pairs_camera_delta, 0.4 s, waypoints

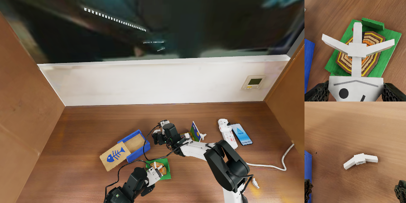R 50 202 920, -38 -6 92, 91 -18 37, 87. L -11 371 738, 44 4 90, 55 78 -30, 51. Camera 882, -3 -69 -72

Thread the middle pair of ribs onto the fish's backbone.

R: position x=-1 y=-9 z=+28 rotation rx=+9.3 ry=-2.6 rz=-9.4 grip=+1 | L: position x=+0 y=+0 z=+0 rotation rx=+0.0 ry=-0.1 rz=+0.0 grip=-10
